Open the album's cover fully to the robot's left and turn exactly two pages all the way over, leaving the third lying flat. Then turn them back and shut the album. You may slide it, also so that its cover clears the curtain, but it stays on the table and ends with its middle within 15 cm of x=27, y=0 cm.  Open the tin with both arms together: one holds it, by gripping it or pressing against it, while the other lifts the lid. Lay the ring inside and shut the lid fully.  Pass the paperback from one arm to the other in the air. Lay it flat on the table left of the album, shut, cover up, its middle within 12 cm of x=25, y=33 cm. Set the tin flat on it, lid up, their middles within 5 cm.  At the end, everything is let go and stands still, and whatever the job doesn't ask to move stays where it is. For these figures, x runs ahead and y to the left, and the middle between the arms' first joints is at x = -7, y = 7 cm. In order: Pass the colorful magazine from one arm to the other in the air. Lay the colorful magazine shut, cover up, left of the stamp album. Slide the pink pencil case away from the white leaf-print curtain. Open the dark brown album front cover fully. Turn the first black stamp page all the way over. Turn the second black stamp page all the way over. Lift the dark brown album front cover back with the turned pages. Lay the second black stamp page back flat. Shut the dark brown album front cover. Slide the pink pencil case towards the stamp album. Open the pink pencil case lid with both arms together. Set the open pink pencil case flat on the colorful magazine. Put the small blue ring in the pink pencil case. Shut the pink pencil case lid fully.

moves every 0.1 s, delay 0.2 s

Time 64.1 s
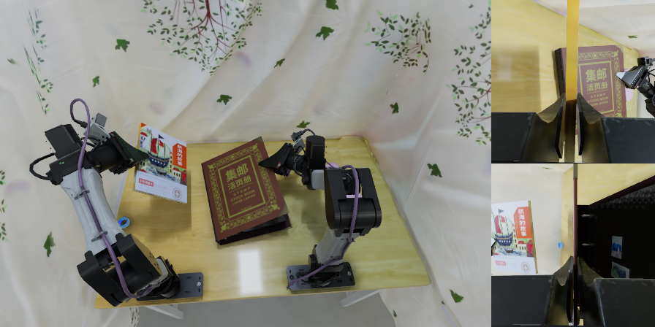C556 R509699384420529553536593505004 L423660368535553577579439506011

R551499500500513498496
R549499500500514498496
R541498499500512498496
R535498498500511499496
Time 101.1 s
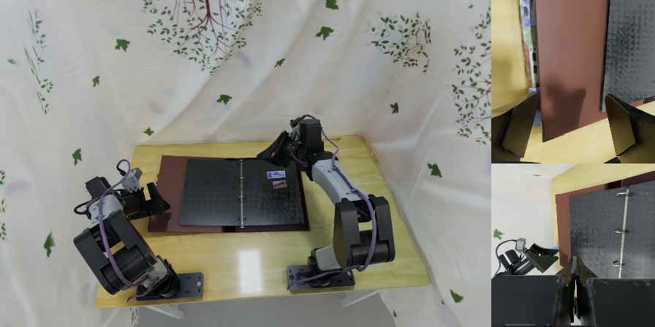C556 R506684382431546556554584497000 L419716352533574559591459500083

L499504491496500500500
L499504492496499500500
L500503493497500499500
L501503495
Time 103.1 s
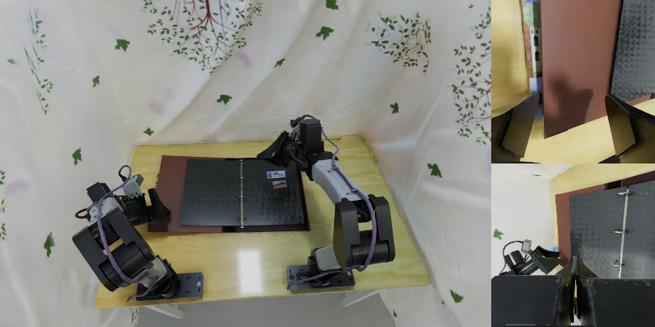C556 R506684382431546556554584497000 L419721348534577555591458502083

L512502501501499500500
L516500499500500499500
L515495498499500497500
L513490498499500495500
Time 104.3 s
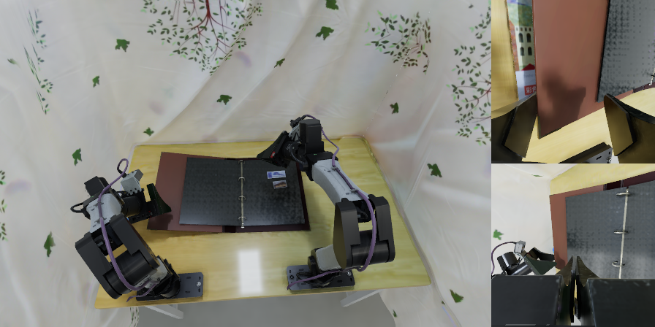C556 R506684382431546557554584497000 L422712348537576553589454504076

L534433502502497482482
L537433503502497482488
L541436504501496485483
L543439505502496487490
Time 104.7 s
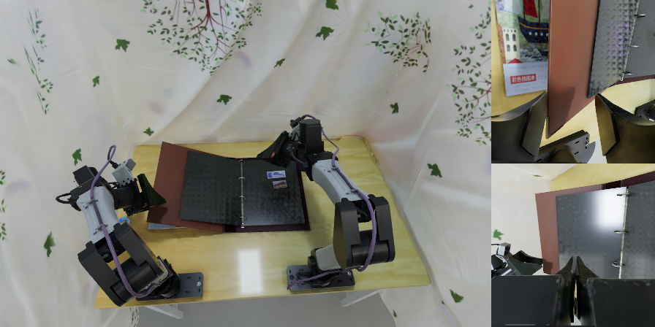C556 R506684382431546557554584497000 L425696348541573554585448507054

L546444505501495492488
L547449505500494496493
L549455505500493501489
L547460504500492505493
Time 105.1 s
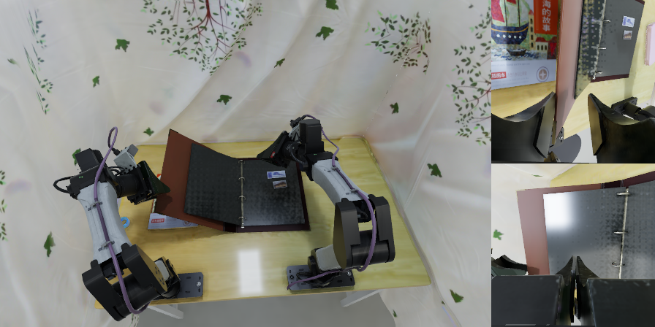C556 R506684382431546557554584497000 L436680350543571556583444507038

L547466505500491507489
L545469507501490509493
L544473508502489510495
L542475510503489511500
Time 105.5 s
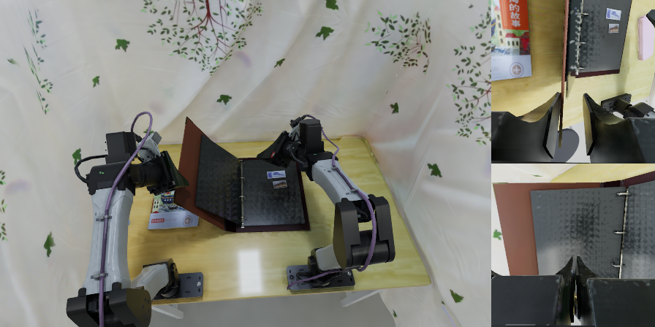C556 R506684382431546557554584497000 L454669349539575553587451504025

L540481511503489512500
L539485512503489513500
L538489511503490514500
L538491510503490515500
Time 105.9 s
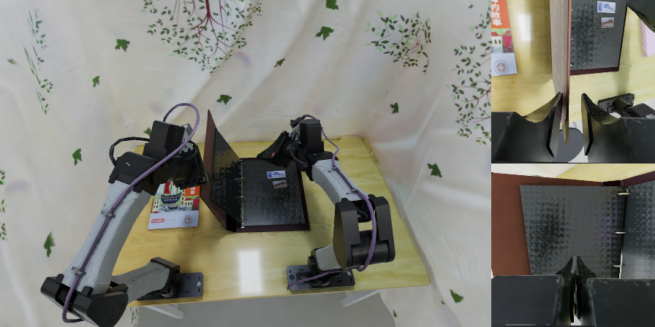C556 R506684382431546557554584497000 L471664348531579553593464500023

L539495510504491516500
L540497510504492516500
L540499510505493515500
L539500510505494514500
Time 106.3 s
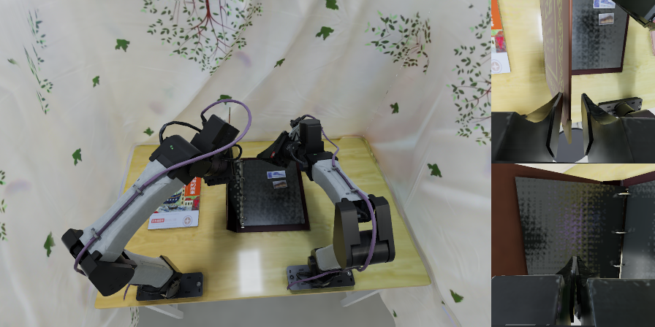C556 R506684382431546557554584497000 L487663348517584552598480499023

L533501508505495511500
L528501508505495508500
L514499506505495505500
L504496505505495503500
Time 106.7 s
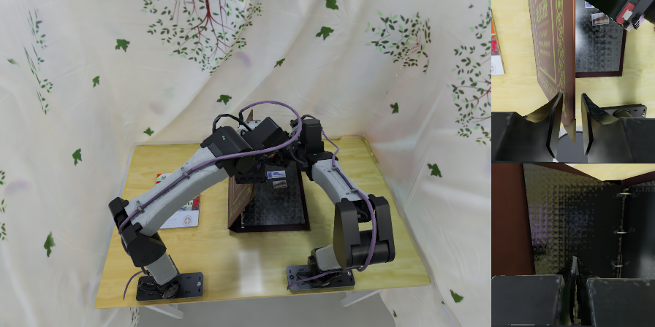C556 R506684382431546557554584497000 L503665349507585552600494497023

L498494505505495502500
L497494504505496501500
L499495505504496501500
L499496505504497501500
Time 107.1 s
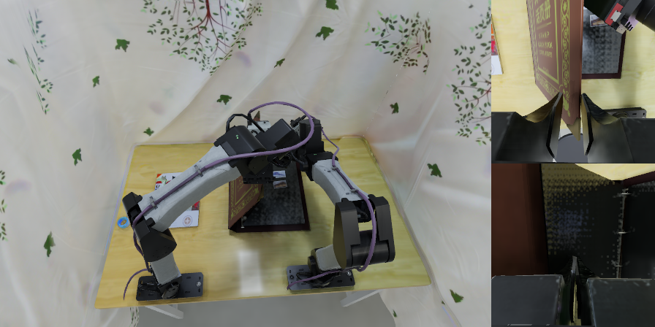C556 R506684382432546557554584497000 L505665349504585553600497498023

L500496504504497501500
L500498503503498500500
L501499502
hold
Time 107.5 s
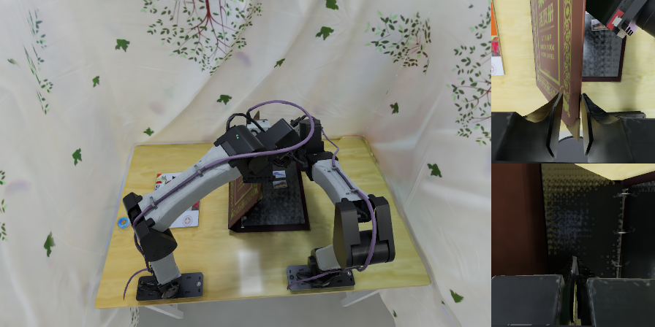C556 R506684382432546557554584497000 L505664350502583555600497500023

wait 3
R501501498500498500500
R502501496501496500500
R513506496501495498500
R523511496502494497500
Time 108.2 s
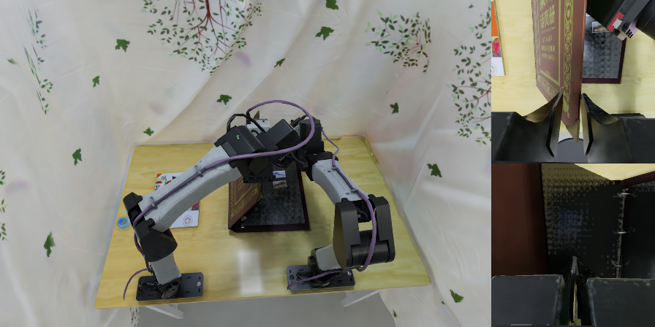C556 R506684382432546557554584497000 L505664350501583556600497501023

R534519497502494495500
R539526497502494494500
R540536498501494493500
R538544498500494492500
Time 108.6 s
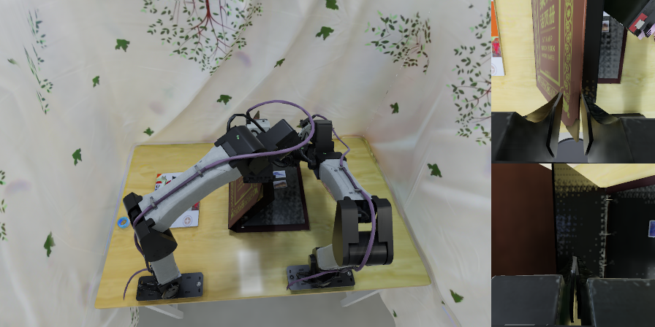C556 R516686383435547559558582499000 L505664350501583556600497501023

R534550498499494492500
R531552499500494492500
R525553499500494494500
R521553499501494495500
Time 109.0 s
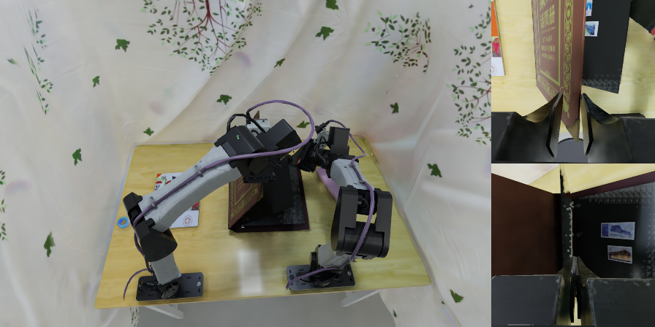C556 R531698384441553560566575498000 L505664350501583556600497501023

R513549499502494496500
R507544499502494497500
R504536498501494499500
R504532497500494500500
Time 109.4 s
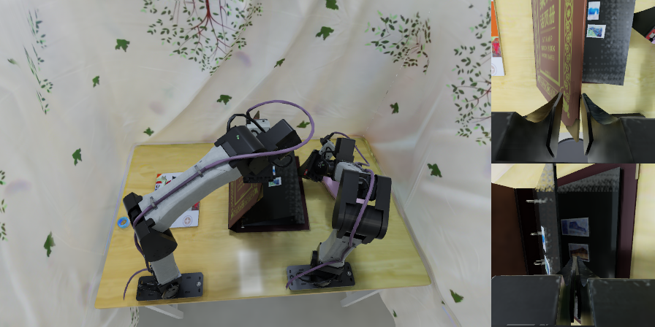C556 R539714383444559558571571496000 L505664350501583556600497501023

R510525495499495502500
R515520494498495503500
R520506495498497505500
R520494496497497507500
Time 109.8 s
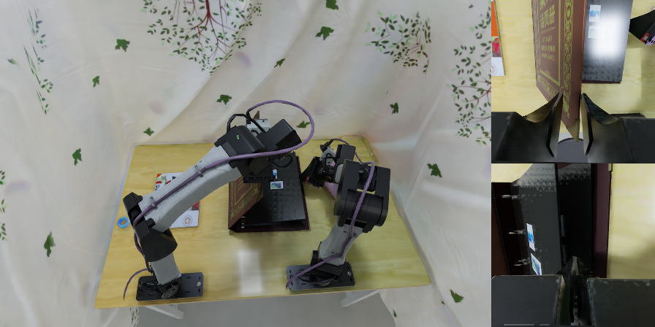C556 R543723382445562556573569496000 L505664350501583556600497501023

R513471501499499509514
R505456503499500511509
R488444501499501512517
R478431502501502512509
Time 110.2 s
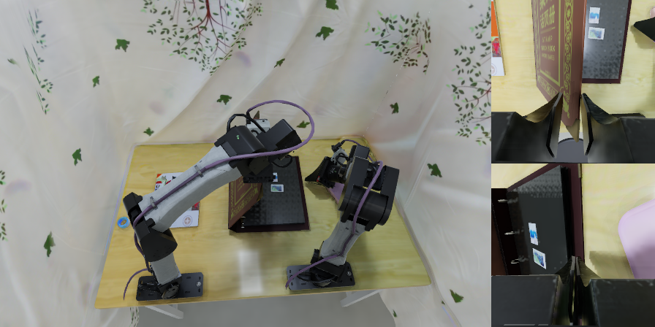C556 R552721382445562557571570493006 L505664350501583556600497501023

R468425502502503512518
R460425502501503513512
R456428501499502513518
R458430502498503513511
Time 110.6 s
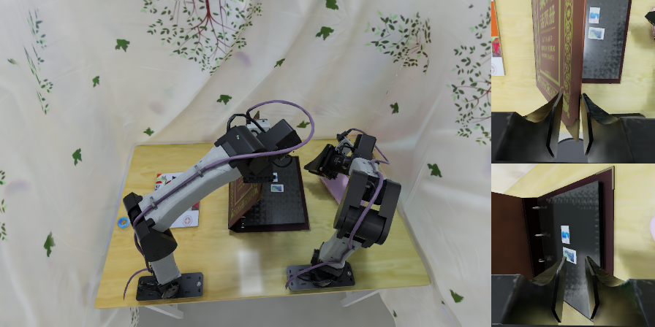C556 R548703383445556562568573494026 L505664350501583556600497501023

R461430505499505512515
R462430506499507510509
R457434507501508509506
R452438509502508509500
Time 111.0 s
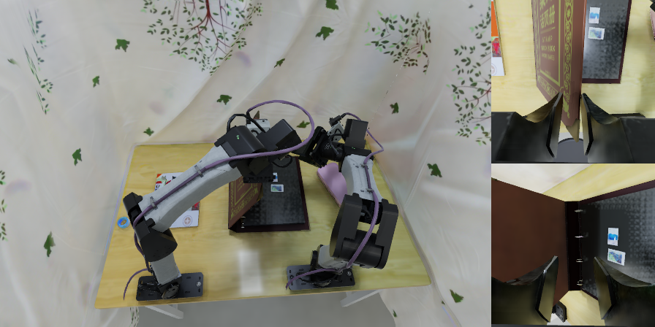C556 R535681384441548565560580496046 L505664350501583556600497501023

R445453507502507509500
R442462508504507508500
R448474506504505507500
R455482504504503506500
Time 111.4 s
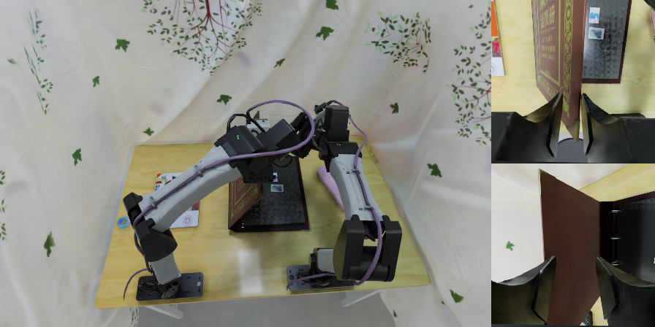C556 R518667384439544566555583495049 L505664350501583556600497501023

R475486506504504504500
R489490508504504503500
R498492508503504502500
R499493507503503502500
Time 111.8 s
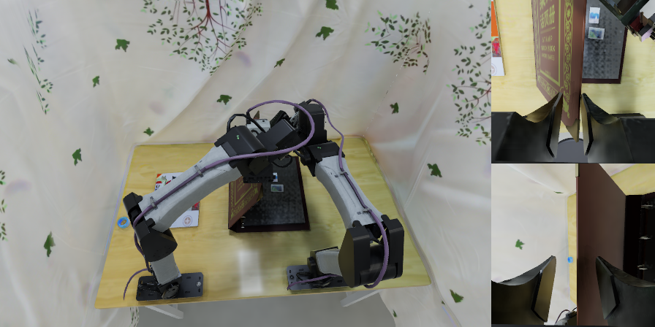C556 R504663383437541566552585496049 L505664350501583556600497501023

R498494506503502502500
R498493505503501502500
R498494504503501501500
R498496502
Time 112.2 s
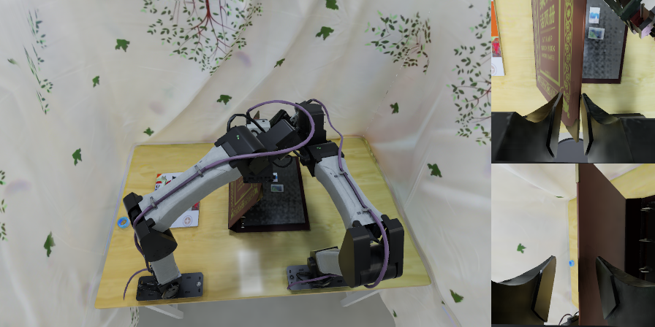C556 R504663384439540568551586496049 L505664350501583556600497501023

R498498501
R498499500
hold
hold
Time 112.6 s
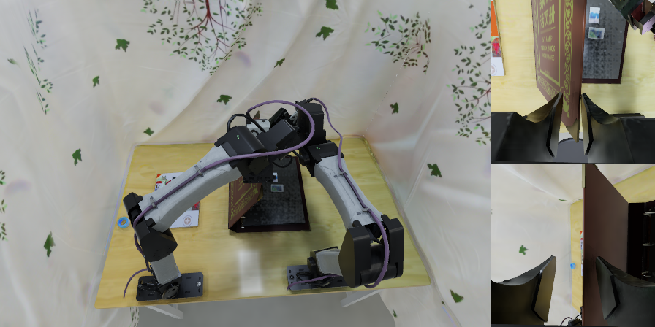C556 R504661385439538570551586497049 L505664350501583556600497501023

hold
L501501500
L503501501
R499499499500499500500 L506496501501500496513
R498498499501498500500 L508490501503500491513
R502501498502497501495 L505479500505502486506
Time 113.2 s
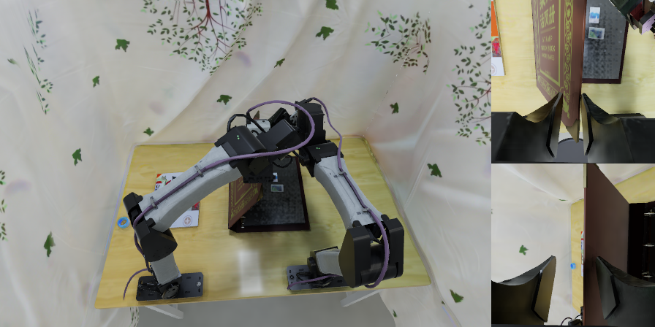C556 R504661385439538570551586497049 L505664350501583556600497501025

R506503498503497501495 L500468497507503481500
R517511499503496501490 L486459498507505483488
R525515499504495502493 L473456501506508488489
R532522500504495502489 L461470512504509498482
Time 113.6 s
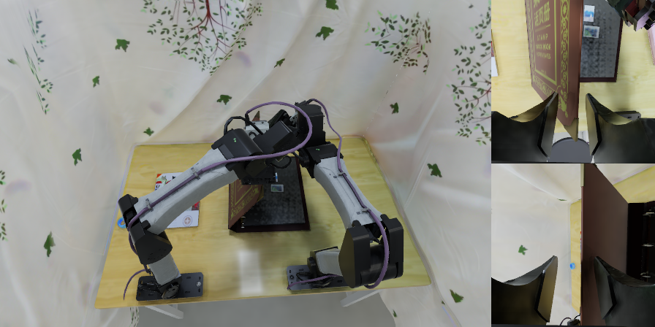C556 R504663385439538570550586497043 L505663349508582557600491500032

R531525499505494502493 L457484519501512507488
R528526498506493502489 L457495525499512512486
R525527498507493502492 L458500527498512513493
R523530499507492504486 L466501523498511511492
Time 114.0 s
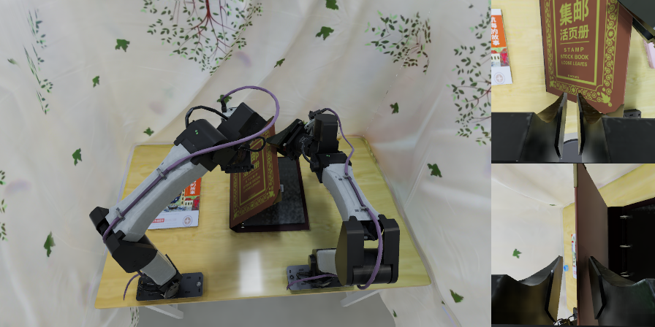C556 R516672386441537571549587495030 L492656355511580558599489497010

R522533500506492506491 L474501520498509509500
R522538500504492508487 L487498512499508506500
R521539500503493509492 L494495507500506503500
R518534499503494509487 L499493503501505500500
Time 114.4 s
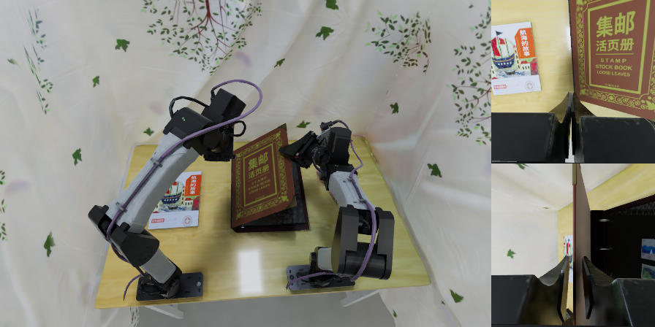C556 R526684386440534573546589497014 L480659364503583555600501492000

R514529498502494508492 L500492502501503499500
R505517498502495507500 L500492501
R498512498500496506500 L501492501
R489508498500498504500 L501491501
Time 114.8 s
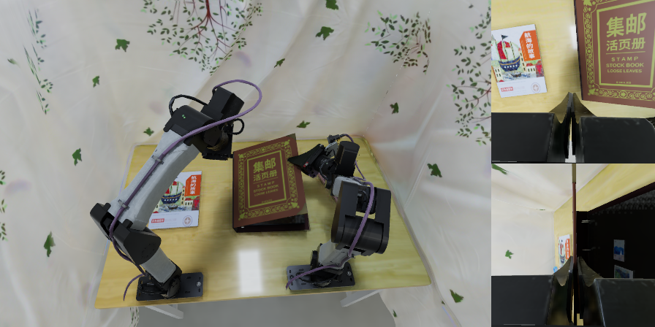C556 R534697386438530573539592496004 L479659365503584555599503489000

R482506498499498504496 L501491501
R472506497498498503496 L500493501
R465507496497497503497 L500497500
R463508494497496503496
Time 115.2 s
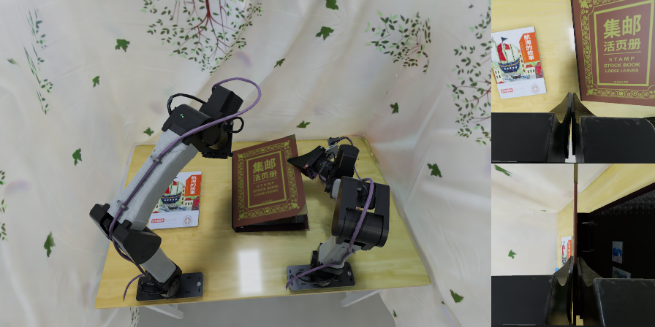C556 R532697387438526574537593498004 L480657365505583556599502489000

R464508493496496503496
R464509492495496503496
R463509492495496503496
R463510491495496503496
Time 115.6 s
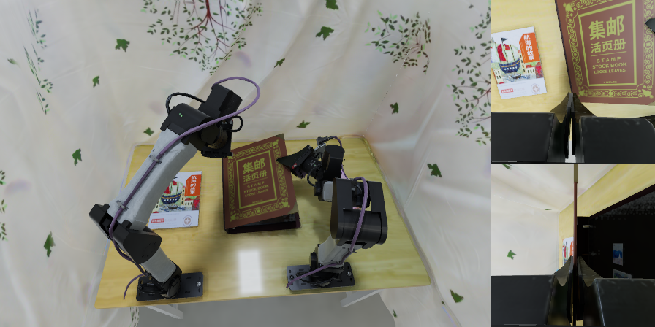C556 R523697387437525574537593500004 L480657365505583555599502488000

R463511490495496503497
R463511490494496503496
R462511491494496503497
R462512490493495503497
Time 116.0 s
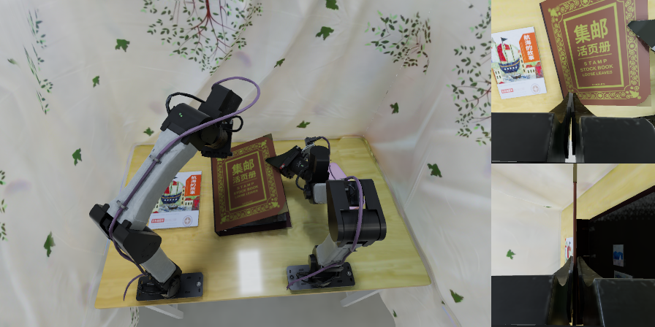C556 R513697387437524574537593501004 L480657365505583555599502488000

R463512490493495502497
R468513490493494502496
R471512490493493502496
R479512491493494502496
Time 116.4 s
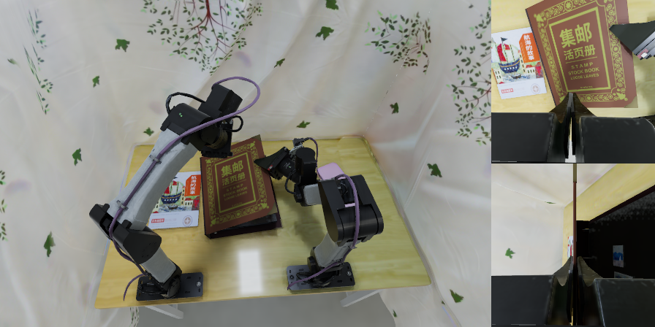C556 R503698386436524573536593502004 L480657365505583555599502488000

R483511492493494501496
R486511492493494501496
R487511492493493501496
R487511492493493501496
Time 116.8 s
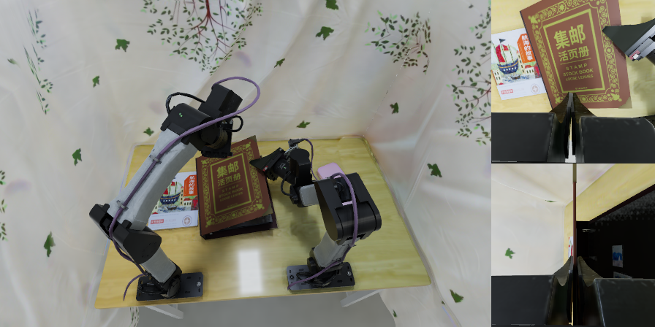C556 R500698386436523573536593501004 L480657365505583555599502488000

R487511492493493501496
R488510492494494501496
R491509491494494501496
R492509490494495500496
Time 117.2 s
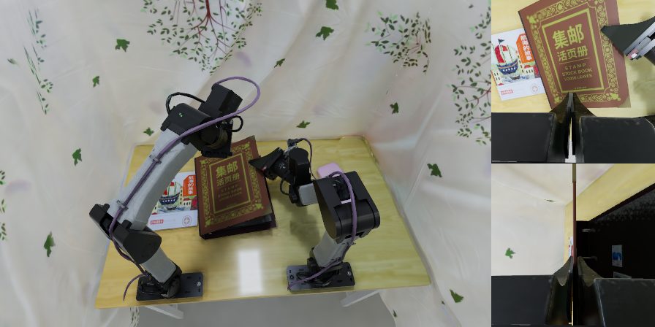C556 R499698386435524572535594501004 L480657365505583555599502488000

R493508491495495500496
R494508491495495500496
R495508491495496500496
R496508491495496500496
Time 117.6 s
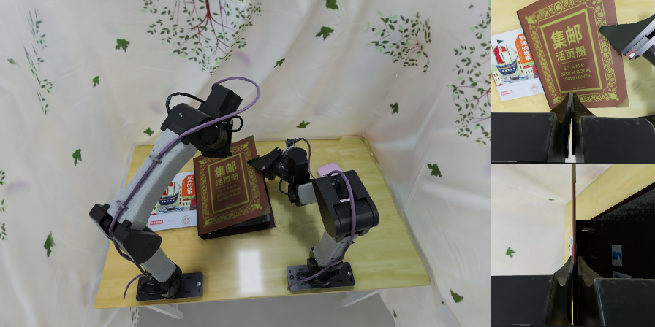C556 R498699386434524571535594501004 L480657365505583555599502488000

R497508492496496500496
R497507492496496500496
R497506493497497500496
R498505494497498500496
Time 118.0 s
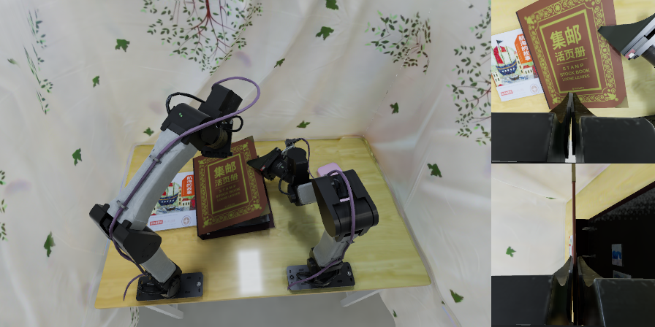C556 R498699386433524571535594501004 L480657365505583555599502488000

R499504495
R500504496
R500503497
R500502498
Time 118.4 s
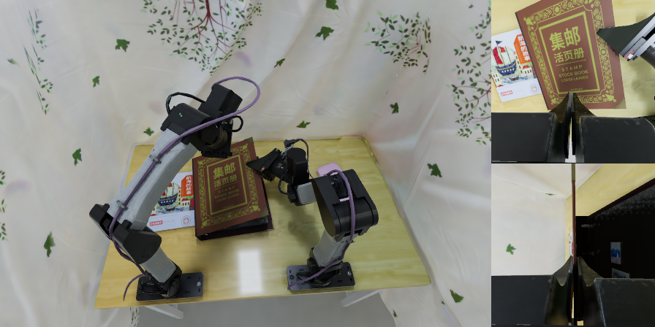C556 R497699385432525569534594499004 L480657365505583555599502488000

R501502499
hold
hold
hold
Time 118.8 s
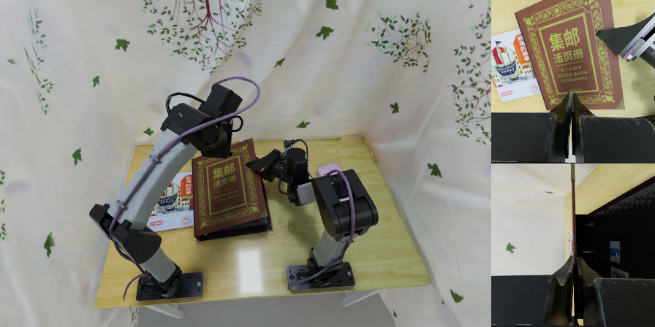C556 R497700384431526568534594499004 L480657365505583555599502488000

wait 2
R500500498501498499514
R500499495502495499500
R504502497503494499513
R514493514511498499500
R522498521514500498512
R527503526516503497511
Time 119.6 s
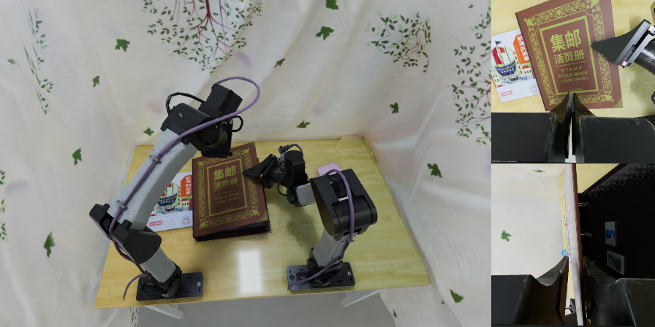C556 R494705377424532557534594493018 L480657365505583555599502488000

R532506530516505496512
R535505533518507495506
R538499534519508496500
R540496534519508496500
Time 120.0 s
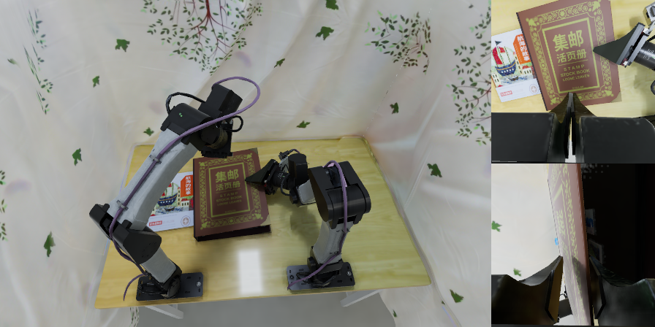C556 R497714374420536548535593489033 L480657365505583555599502488000

R545491533517509496500
R549490532514509495500
R559487530509512490505
R566485530506515485505
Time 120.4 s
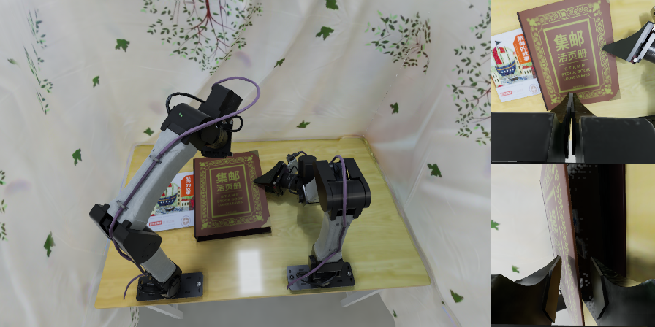C556 R505717375419535548534593489035 L480657365505583555599502488000

R576478533504520477512
R583476533502523469509
R591483530497527463515
R597492525492530458509
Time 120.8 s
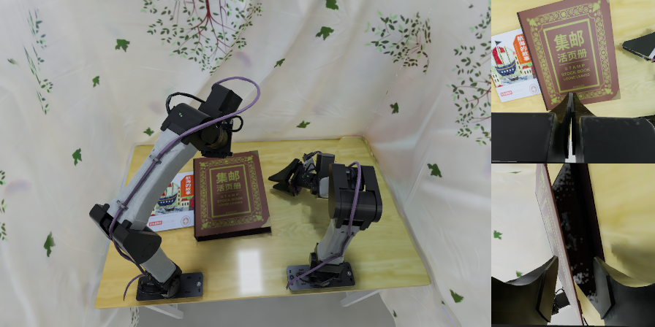C556 R520714376426543551538590479045 L480657365505583555599502488000

R602498519489531455514
R605498516487532453509
R609495514487532452515
R613490513487532451509
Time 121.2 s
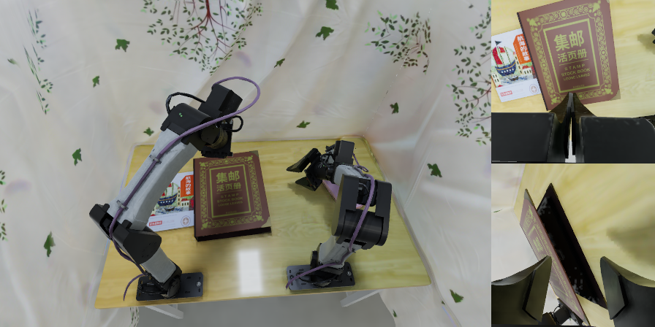C556 R537711379447564556552577462060 L480657365505583555599502488000

R617486513486532451514
R619485512485533450509
R619490511485532452509
R618493509485532453500
